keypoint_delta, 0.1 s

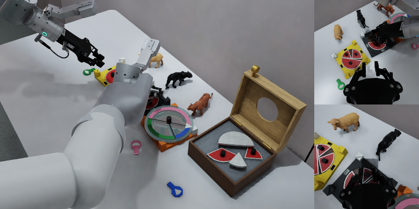R -19 686 758, 23 71 67, 95 -1 -32, 24. L -173 575 772, 70 71 7, 10 0 -99, 22. Camera 717, 0 70 71, 100 0 0

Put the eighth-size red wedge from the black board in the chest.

R501502499521499492476500507 L500500500
